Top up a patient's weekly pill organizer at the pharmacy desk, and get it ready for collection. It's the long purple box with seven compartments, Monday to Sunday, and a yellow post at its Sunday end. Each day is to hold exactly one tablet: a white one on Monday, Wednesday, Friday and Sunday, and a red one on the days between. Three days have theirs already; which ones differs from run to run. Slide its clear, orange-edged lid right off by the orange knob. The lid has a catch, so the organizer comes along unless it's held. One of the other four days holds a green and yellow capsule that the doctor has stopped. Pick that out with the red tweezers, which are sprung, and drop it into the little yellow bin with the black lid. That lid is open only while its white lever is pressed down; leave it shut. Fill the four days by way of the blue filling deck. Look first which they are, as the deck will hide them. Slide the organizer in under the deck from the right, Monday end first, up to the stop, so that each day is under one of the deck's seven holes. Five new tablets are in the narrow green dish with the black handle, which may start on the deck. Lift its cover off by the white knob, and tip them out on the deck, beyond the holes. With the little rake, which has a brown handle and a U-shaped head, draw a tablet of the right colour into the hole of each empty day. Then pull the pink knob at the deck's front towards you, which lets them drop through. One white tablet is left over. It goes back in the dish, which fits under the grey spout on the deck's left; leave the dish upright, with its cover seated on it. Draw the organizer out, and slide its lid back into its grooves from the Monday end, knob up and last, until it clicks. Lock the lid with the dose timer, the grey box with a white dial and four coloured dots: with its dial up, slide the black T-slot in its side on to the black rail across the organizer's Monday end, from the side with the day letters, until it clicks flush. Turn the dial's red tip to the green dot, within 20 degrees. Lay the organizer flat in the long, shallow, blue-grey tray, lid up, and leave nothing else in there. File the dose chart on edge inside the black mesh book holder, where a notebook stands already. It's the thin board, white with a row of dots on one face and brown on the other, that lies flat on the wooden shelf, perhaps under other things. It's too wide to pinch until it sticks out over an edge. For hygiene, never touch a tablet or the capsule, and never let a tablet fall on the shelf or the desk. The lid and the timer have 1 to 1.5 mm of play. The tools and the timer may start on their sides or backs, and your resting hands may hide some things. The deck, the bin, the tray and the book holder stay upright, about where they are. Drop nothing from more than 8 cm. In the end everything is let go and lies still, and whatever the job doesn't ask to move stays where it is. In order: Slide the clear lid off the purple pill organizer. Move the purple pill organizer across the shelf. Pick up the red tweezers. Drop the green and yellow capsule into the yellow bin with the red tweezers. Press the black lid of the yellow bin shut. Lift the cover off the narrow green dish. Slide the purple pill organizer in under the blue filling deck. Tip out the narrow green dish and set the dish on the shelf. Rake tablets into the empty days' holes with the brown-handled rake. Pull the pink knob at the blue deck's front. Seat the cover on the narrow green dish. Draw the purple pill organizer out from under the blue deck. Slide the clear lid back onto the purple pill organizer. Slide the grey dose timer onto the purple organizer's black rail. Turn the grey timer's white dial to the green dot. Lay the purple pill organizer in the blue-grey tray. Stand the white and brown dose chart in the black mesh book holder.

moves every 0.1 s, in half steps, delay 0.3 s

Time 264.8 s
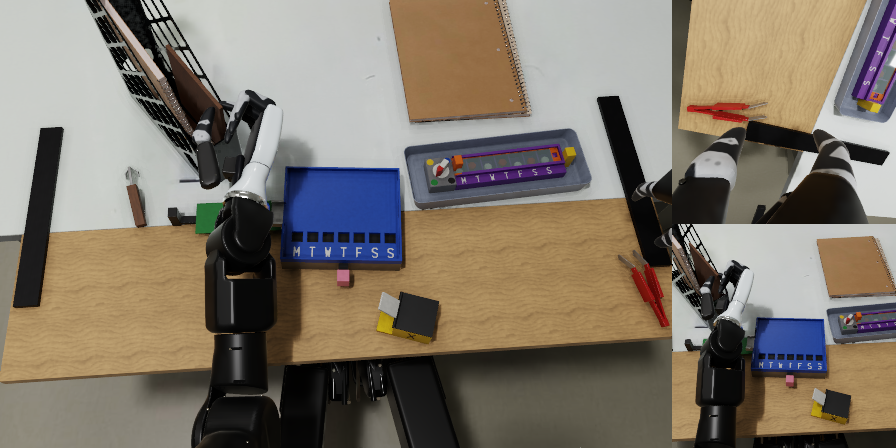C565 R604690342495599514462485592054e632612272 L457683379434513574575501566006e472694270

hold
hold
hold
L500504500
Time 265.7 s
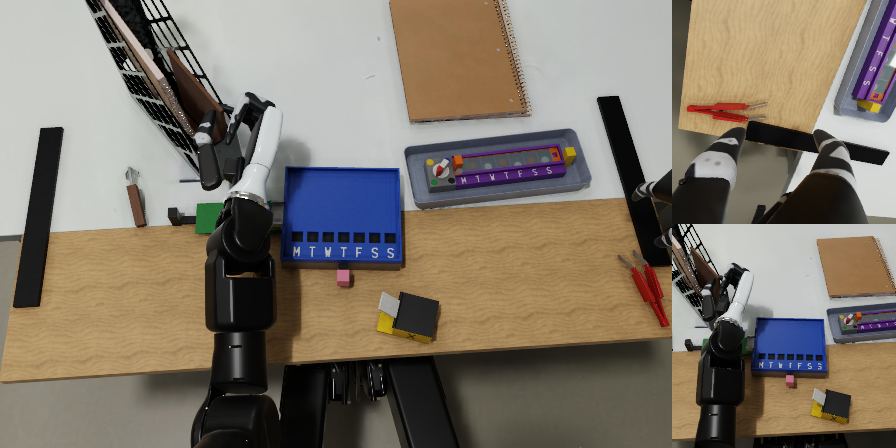C565 R604690342495599514462485592055e632612272 L457685380434514574575501566006e472693271

L500506500
L500506498
L500504498
hold
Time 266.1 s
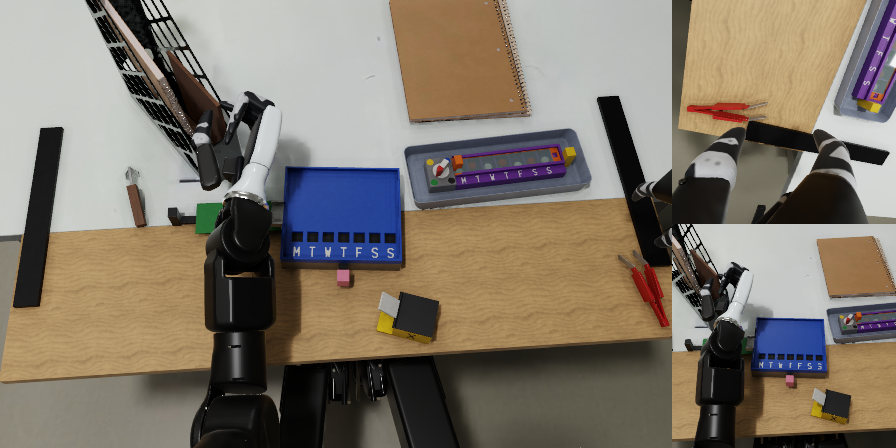C565 R604690342495599514462485592055e632612272 L456684380434514574575501566012e472694270

L520494478501500504500
L538486455504500507500
L534494465501502506500
L539500461501504506500
L537490452504500511500
L514482438508500517508
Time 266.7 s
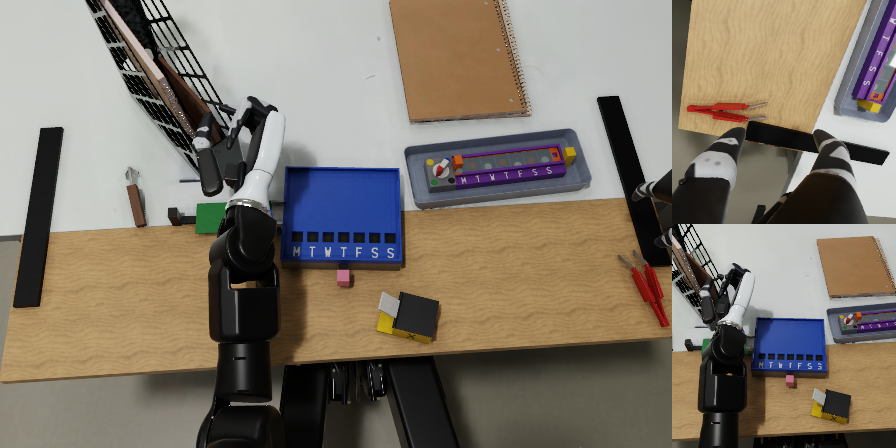C565 R604690342495599514462485592055e632612272 L459681376433509574574502567012e474696267

L500482433510502520508
L488490449508500517506
L474492452508500519500
L468482445512500526500
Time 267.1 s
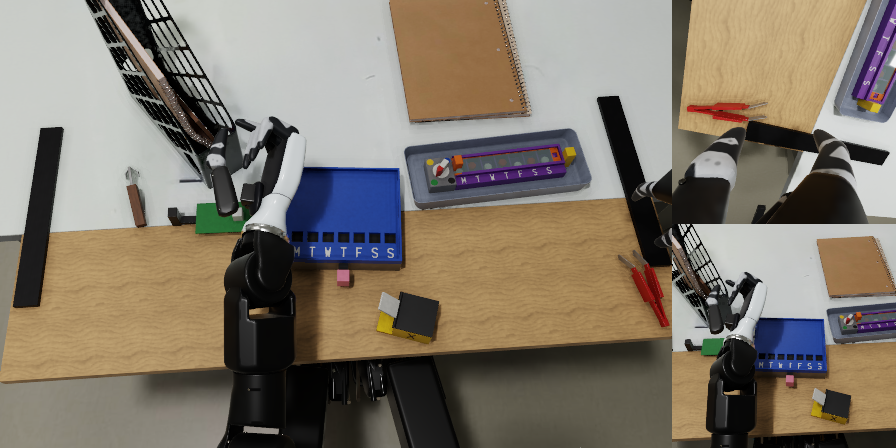C565 R604690342495599514462485592055e632612272 L464677366434499575575505566016e477700260

L466482446511500524500
L466488446511500524500
L468482445512500526500
L469484447511500524500
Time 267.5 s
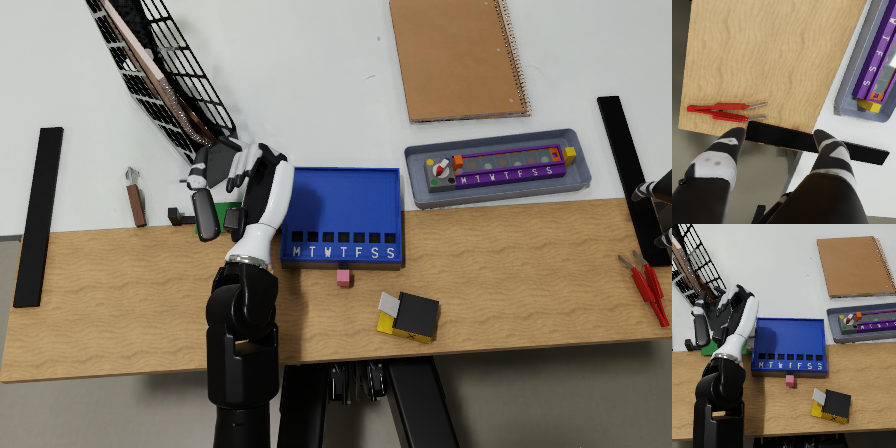C565 R604690342495599514462485592055e632612272 L459673357435484574574510567018e472705252

L479494466505500515500
L482496473504500511500
L487490474507500513500
L487490474505500513500
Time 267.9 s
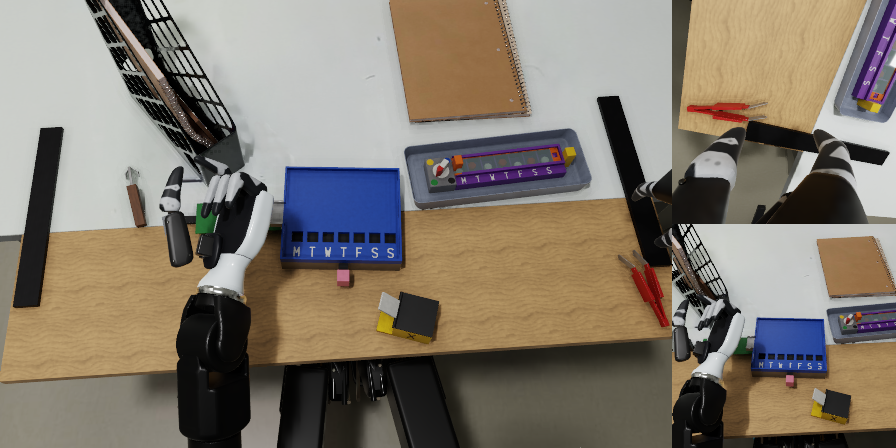C565 R604690342495599514462485592055e632612272 L453669347438469572572515568018e464709244

L487492478504498511500e468506482
L490494482504500509500e472504485
L491496486502500508500
L491496486501500506500
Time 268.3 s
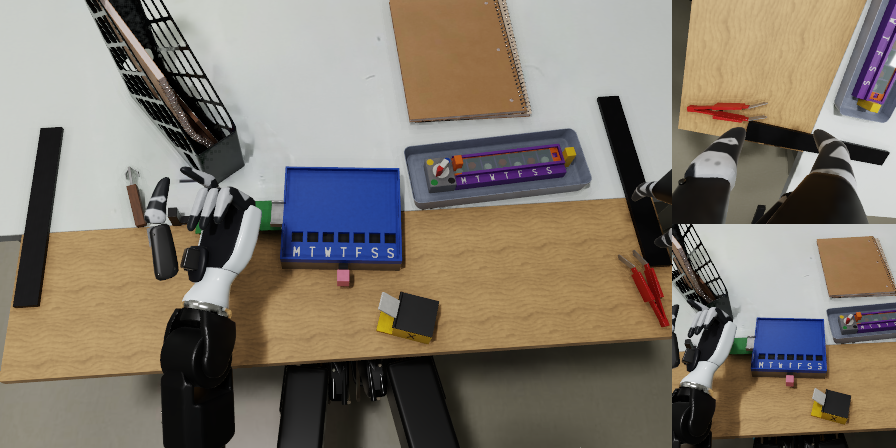C565 R604690342495599514462485592055e632612272 L451667343441462571571517569018e460710241

L493494485503500505500
L493496487504500507500
L494498489
L496498493
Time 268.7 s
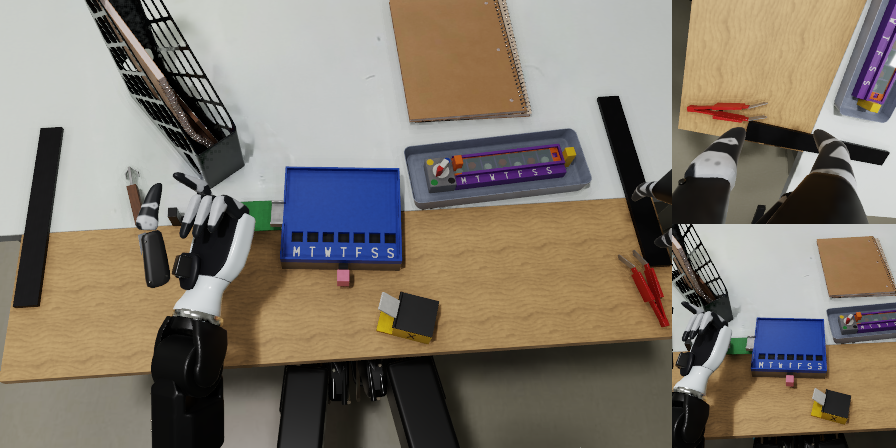C565 R604690342495599514462485592055e632612272 L449666340443457570570519569018e456711239

hold
hold
hold
hold
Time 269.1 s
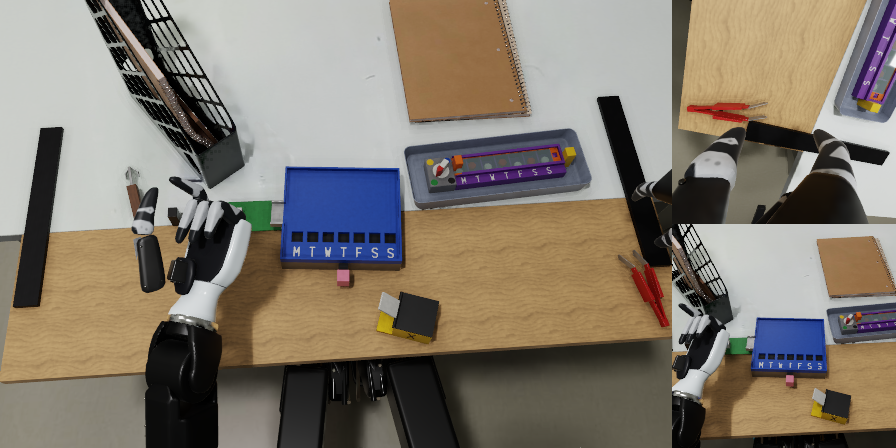C565 R604690342495599514462485592055e632612272 L448665339444455570570520569018e455711237

hold
hold
hold
hold
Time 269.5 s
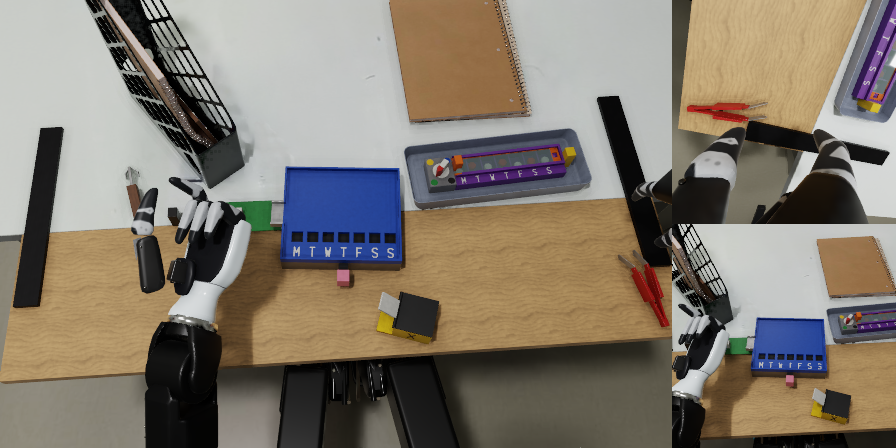C565 R604690342495599514462485592055e632612272 L448665338444455570570520569018e455711237

hold
hold
hold
hold
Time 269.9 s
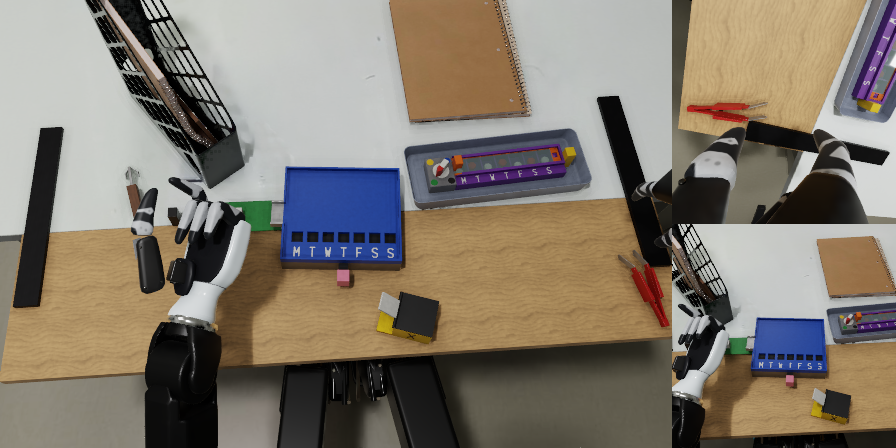C565 R604690342495599514462485592055e632612272 L448665338444455569569520569018e455711237

hold
hold
hold
hold
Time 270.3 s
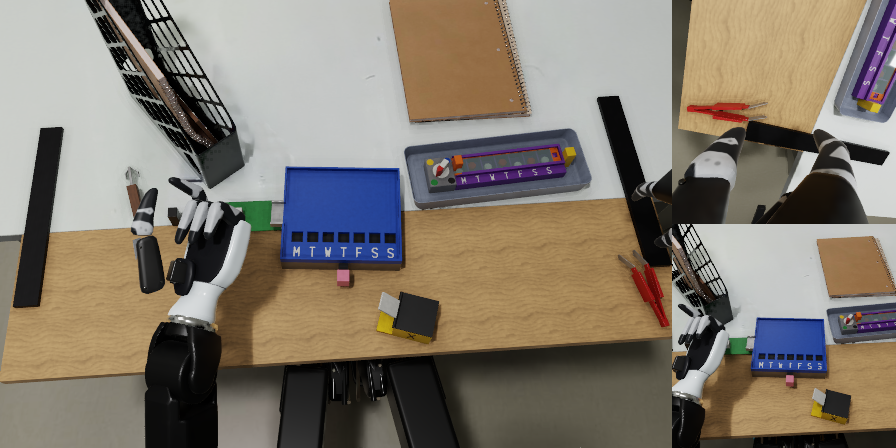C565 R604690342495599514462485592055e632612272 L448665338444455569569520569018e455711237

done
